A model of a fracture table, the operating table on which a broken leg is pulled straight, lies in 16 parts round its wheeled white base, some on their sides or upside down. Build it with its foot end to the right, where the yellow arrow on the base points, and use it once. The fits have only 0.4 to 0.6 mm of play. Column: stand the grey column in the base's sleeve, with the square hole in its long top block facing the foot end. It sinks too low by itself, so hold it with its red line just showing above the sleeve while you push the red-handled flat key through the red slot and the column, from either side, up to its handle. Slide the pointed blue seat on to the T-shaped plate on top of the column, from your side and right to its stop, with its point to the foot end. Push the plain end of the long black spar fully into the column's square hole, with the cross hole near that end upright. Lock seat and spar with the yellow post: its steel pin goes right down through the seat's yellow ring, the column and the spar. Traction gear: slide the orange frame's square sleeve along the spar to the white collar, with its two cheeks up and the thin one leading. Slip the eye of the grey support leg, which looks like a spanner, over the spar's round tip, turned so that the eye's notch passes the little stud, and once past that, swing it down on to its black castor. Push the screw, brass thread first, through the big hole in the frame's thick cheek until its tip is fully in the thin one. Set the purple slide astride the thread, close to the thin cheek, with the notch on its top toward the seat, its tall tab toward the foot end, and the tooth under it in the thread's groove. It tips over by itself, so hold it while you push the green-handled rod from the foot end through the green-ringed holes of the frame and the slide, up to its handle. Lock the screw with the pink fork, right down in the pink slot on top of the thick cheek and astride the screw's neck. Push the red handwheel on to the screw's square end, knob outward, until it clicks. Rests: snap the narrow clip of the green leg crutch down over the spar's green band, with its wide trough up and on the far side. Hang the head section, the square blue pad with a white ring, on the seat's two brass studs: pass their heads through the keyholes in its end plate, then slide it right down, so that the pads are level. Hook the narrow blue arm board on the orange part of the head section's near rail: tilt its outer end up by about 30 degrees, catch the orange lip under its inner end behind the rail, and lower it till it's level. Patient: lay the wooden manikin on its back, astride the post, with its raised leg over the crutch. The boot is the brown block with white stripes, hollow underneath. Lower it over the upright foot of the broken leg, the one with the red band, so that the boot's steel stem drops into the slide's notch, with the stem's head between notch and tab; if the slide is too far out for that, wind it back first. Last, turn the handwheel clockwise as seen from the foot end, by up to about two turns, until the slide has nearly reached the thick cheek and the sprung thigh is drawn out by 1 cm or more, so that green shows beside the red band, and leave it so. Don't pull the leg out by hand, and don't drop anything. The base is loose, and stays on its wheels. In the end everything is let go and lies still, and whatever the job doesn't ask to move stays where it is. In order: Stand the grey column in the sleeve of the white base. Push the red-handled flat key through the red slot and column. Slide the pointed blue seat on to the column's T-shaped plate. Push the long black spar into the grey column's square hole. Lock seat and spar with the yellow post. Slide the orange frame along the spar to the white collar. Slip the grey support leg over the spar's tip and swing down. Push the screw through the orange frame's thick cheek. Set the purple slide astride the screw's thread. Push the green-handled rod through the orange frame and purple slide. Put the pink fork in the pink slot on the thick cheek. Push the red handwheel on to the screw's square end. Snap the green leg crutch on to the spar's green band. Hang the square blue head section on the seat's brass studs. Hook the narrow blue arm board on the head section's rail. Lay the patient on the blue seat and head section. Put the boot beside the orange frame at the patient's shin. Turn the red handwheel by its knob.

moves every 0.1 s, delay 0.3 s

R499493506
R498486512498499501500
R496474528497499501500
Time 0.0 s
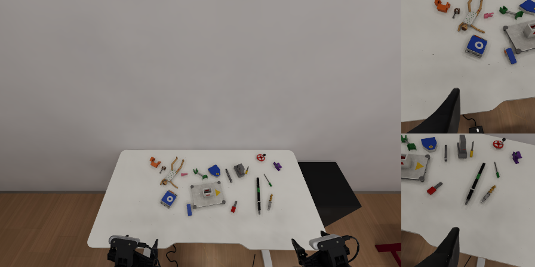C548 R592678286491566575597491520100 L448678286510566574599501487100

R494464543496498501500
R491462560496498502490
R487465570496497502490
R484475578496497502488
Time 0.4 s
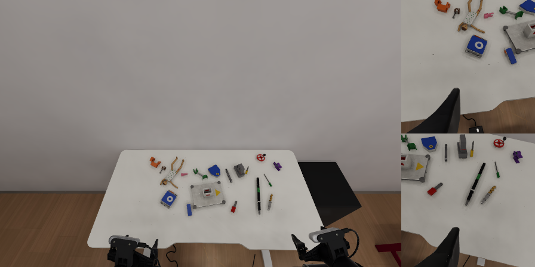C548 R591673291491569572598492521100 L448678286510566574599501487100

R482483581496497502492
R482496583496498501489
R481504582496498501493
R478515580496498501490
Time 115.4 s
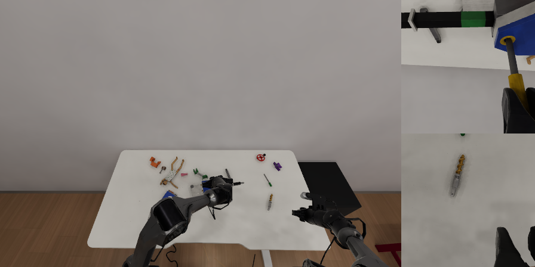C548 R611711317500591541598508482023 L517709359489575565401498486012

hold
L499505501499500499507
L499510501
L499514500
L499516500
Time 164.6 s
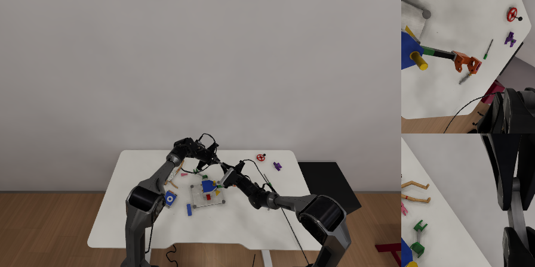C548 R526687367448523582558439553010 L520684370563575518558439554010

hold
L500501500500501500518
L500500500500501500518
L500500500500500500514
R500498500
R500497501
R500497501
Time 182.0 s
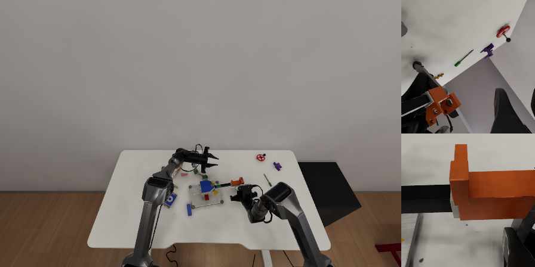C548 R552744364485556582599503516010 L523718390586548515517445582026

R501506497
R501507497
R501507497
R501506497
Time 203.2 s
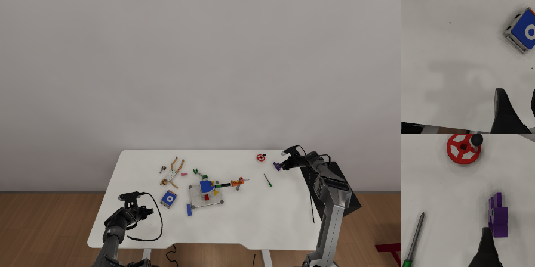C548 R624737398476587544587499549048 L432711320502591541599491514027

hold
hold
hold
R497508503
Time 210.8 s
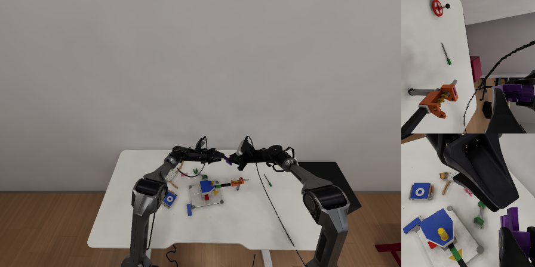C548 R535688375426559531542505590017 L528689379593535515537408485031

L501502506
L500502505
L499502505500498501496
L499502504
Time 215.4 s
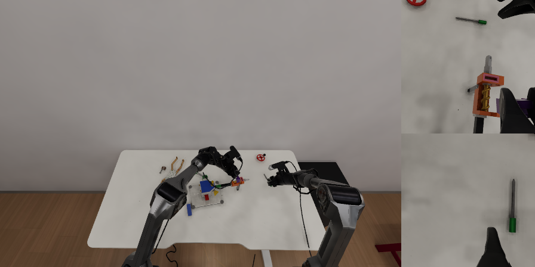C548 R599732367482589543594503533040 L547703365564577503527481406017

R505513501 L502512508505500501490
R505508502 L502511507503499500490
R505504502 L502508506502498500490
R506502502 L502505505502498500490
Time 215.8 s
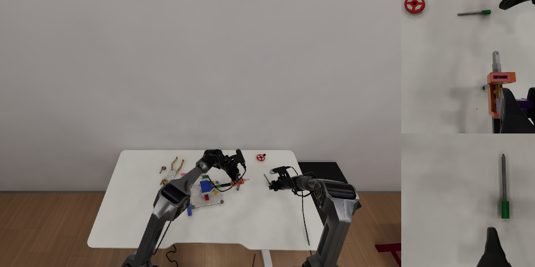C548 R603740366487591540596501527040 L548707365558581507516497401017

R506502501 L502502505502498499490
R505501500 L503502505502498499490
R505501500 L503501505502498499490
R505501500 L503500505502498499490
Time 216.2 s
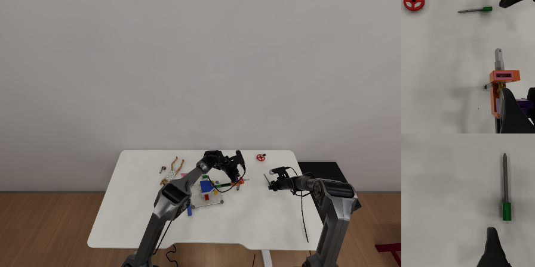C548 R603742366487591540596502527040 L548709365558581507516498401017

R505501500 L502501504
R503501499 L502501502
R502501499
R502501499
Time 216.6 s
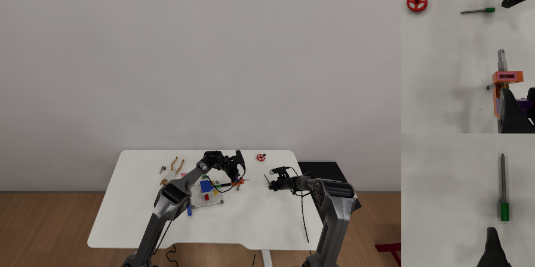C548 R603742366488591541596501527040 L548709367558581509517499401017

hold
hold
hold
hold
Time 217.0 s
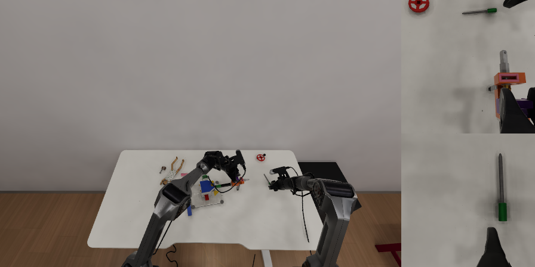C548 R604742366489591541596500526040 L549709367558581510517499402017

hold
L500502500500500502490
L499505501499500505490
L499510501500500505490
L498514500499500504490
L497516499
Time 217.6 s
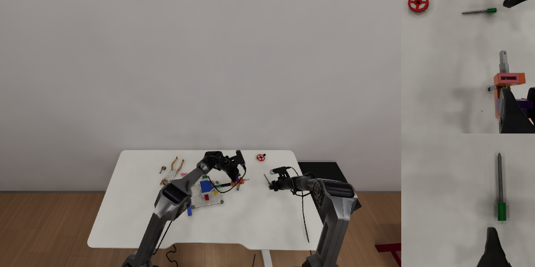C548 R604742366489591541596500526040 L549710367558581510518499402017

L497517500
L497516500
L497515501
L498512500
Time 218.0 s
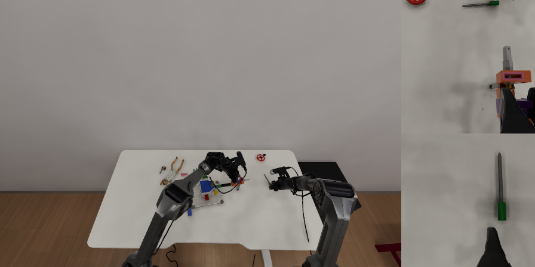C548 R604742366489591541596500526040 L549714367555583509518499402017

L498509501
L498505501
L498503501
L498502501
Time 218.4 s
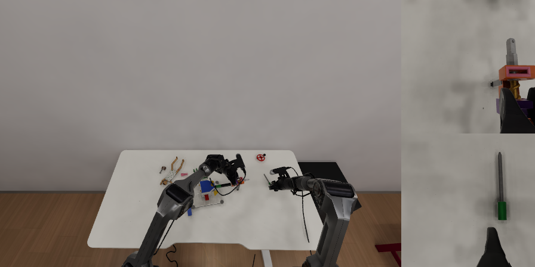C548 R604742366489591541596500526040 L548718367554583509518499402017

L498502501
L498501501
L498501501
L498501501
L498501501
L498501501
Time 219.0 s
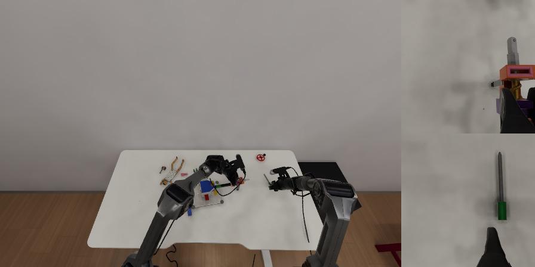C548 R604742366489591541596500526040 L548719367554583509518499402018

hold
hold
hold
hold
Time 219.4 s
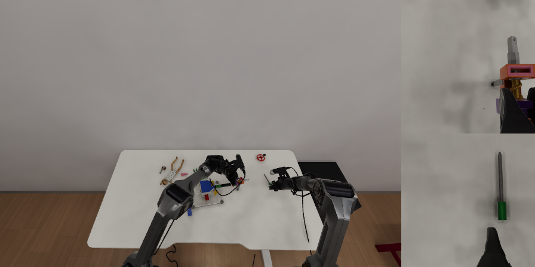C548 R604742366489591541596500526040 L548719367554583509518499402018

hold
R499507503
R498515506
R497522510
R496523515
R496518516501500499495
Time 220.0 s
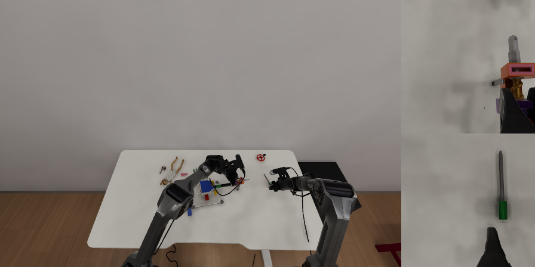C548 R604744366489591540597501526040 L548719367554583509518499402018

R495513514502500499495
R495507512502499500494
R496504510
R497501508501499500490
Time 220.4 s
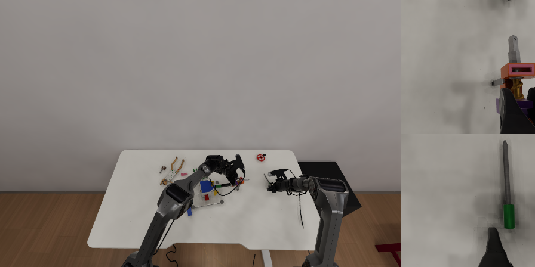C548 R604752368489591539597501525037 L548719367554583509518499402018

R496499506501499500491
R496500504501499500490
R496500504501499500494
R496500504501499500492
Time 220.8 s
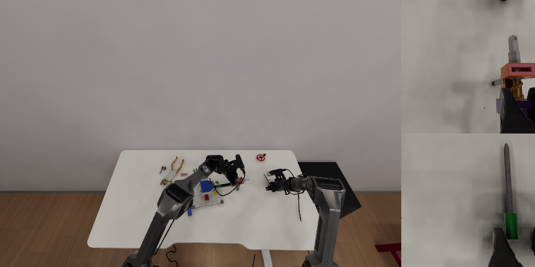C548 R604753370490591540597500525027 L548719367554583509518499402018

R496500503500499500494
R497500502500500500483
R499500501500500500485
R500500500500500500491
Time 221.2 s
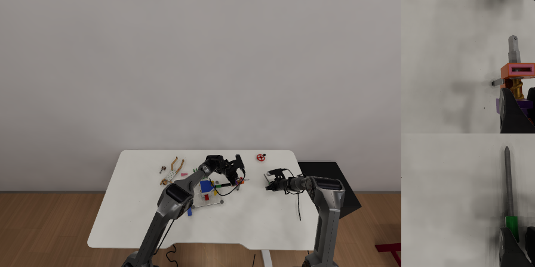C548 R604753371490591540597500525016 L548719367554583509518499402018

R500500500500500500491
R500500500500500500491
hold
R500495500
R500490499
R501480499
R502470499
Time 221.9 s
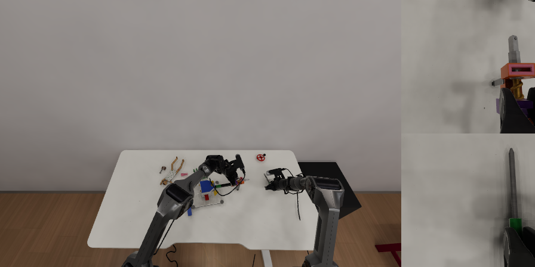C548 R603753371489591540597500525009 L548719367554583509518499402018

R516459498503497491491
R530454495505493482491
R547451497510486469491
R560449501515482460491
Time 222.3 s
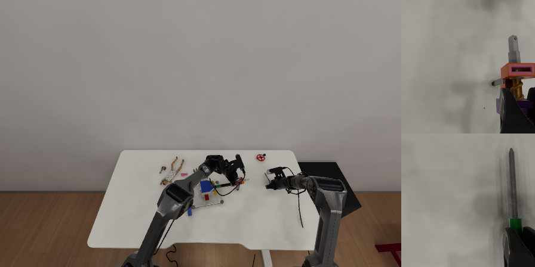C548 R603748371490591540597499526009 L548719367554583509518499402018

R556452511519476457491
R547454518520472458491
R523458525522466464491
R505460528523463468491
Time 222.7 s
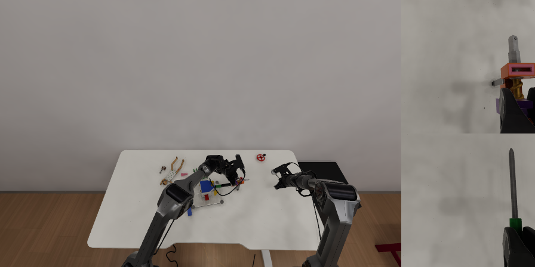C548 R616735370510587548585467541009 L548719367554583509518499402018

R480463525524459476491
R462465520523456482491
R442476507521452490491
R429485495517449496491
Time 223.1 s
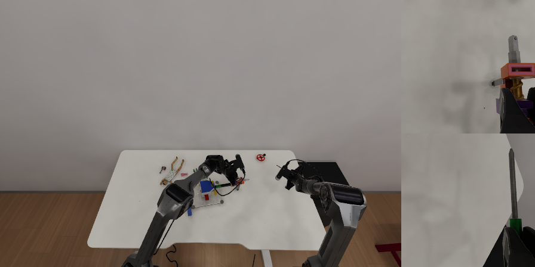C548 R623725377519568571544430556009 L548719367554583509518499402018

R426501480511452504491
R429514469505456508491
R444517466501466510491
R456515467499474510491
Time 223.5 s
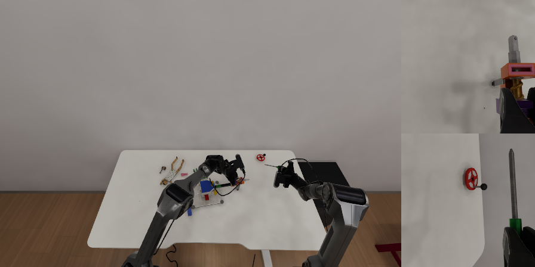C548 R605718380483551585504415552009 L548719367554583509518499402018

R468507475498483509491
R474502481499489507491
R480499488499495505491
R482498492500498503491
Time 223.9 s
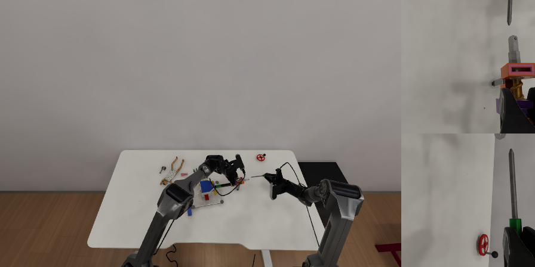C548 R587724371448546572491414549009 L548719367554583509518499402018

R485498494
R490497497
R495496498
R498495499
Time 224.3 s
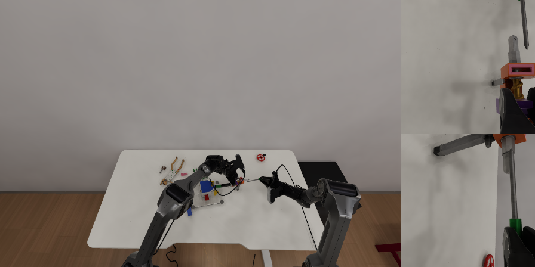C548 R581725367441546567490414550009 L548719367554583509518499402018

R499495499
R499495499
R499495499
R499495500
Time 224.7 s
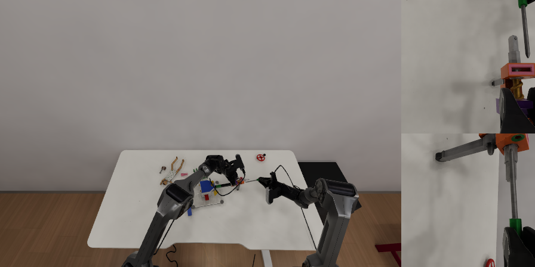C548 R579726367441546567490414550009 L548719367554583509518499402018

R499496501
R500496501
R500497501
R500498500
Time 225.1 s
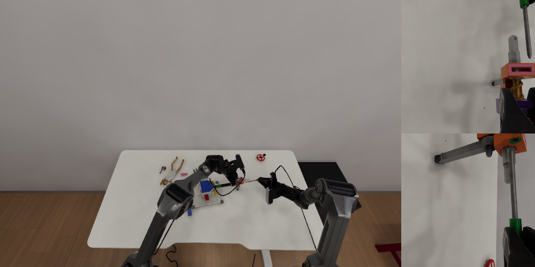C548 R579725366441545567492414550009 L548719367554583509518499402018

hold
hold
hold
R499500500499500501491
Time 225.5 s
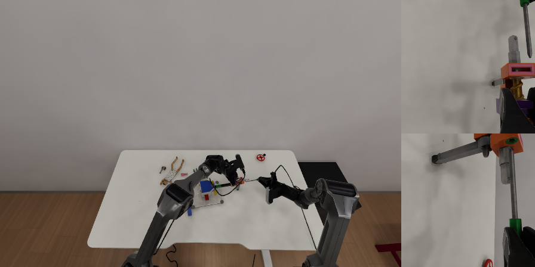C548 R579725366441544568492414550009 L548719367554583509518499402018

R497499499
R496499499
R495500499
R495501499
R496501499
R493500499
R491500498
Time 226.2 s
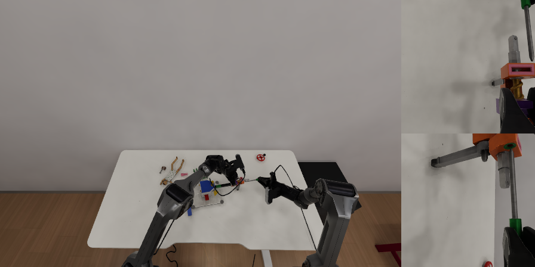C548 R578724366441544567492414550009 L548719367554583509518499402018

R489500498
R489501498
R490500499
R492500499
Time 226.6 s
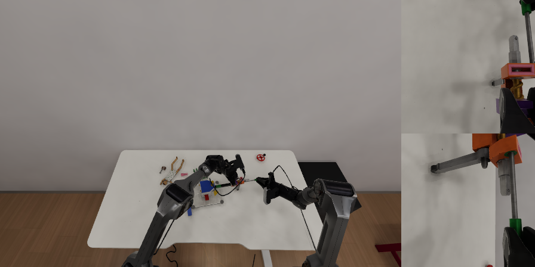C548 R575724366441544567493414550009 L548719367554583509518499402018

R496500500
hold
hold
hold
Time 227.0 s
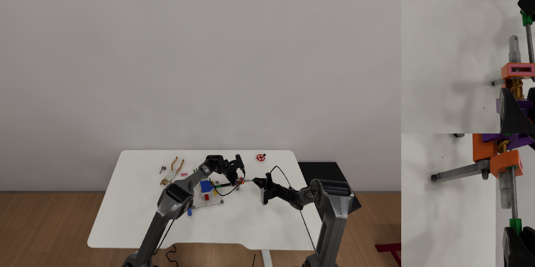C548 R572724365441544567493414550009 L548719367554583509518499402018

R499501499498501499506
R497501499495501499500
R493501498495501499500
R490501498495501500500
R486501497497501500500
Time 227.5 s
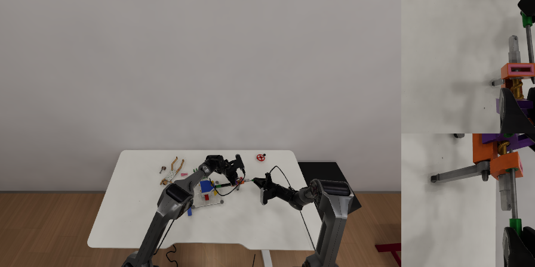C548 R572724365441545567493414551010 L548719367554583509518499402018

R485500497
R485500497
R485500497
R485500498
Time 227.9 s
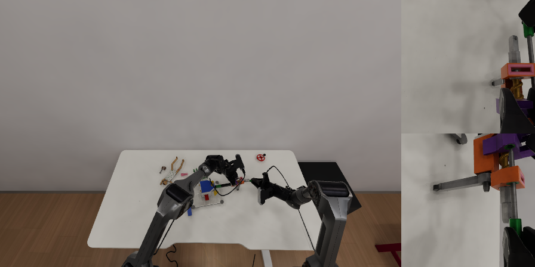C548 R568724364441548566492416554010 L548719367554583509518499402018

R487499498
R491499499
R493500499
R496500500
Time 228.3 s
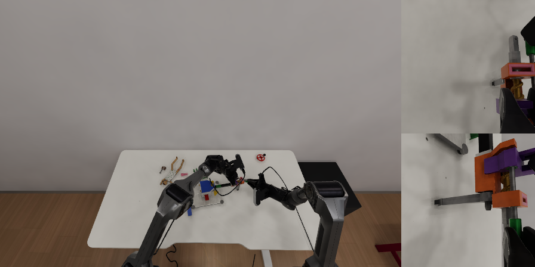C548 R563724363442548565493417555010 L548719367554583509518499402018

hold
hold
hold
R500500501500500500490
